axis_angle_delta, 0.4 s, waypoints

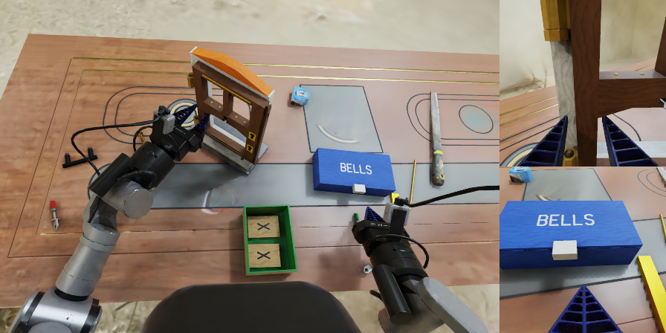R 331 -393 58, 85 -16 -51, -16 -99 5, 0. L 580 46 140, 82 -57 3, -57 -82 0, 41. Camera 141 -7 723, 43 -10 -90, -5 -99 9

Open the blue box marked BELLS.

right position: 1.4 1.8 1.9; rotation: 0.36 -0.85 0.38 6.3
left position: 0.0 -0.1 -0.1; rotation: 0.76 0.40 -0.51 0.3; gripper: 4.1
